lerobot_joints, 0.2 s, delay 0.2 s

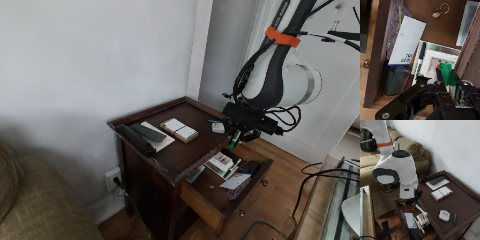R joints -9 18 6 -160 22 185 50, 378 -47 73, 10 0 -99, 96 25 10, 16. Camera 182 462 451, 58 -63 -52, -70 -71 9
{"j1.pos": -8.9, "j2.pos": 17.8, "j3.pos": 6.4, "j4.pos": -160.2, "j5.pos": 22.3, "j6.pos": 184.6, "j7.pos": 50.0, "grip.pos": 18}

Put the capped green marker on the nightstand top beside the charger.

{"j1.pos": -12.6, "j2.pos": 19.2, "j3.pos": 2.4, "j4.pos": -148.8, "j5.pos": 10.4, "j6.pos": 171.4, "j7.pos": 32.9, "grip.pos": 0}
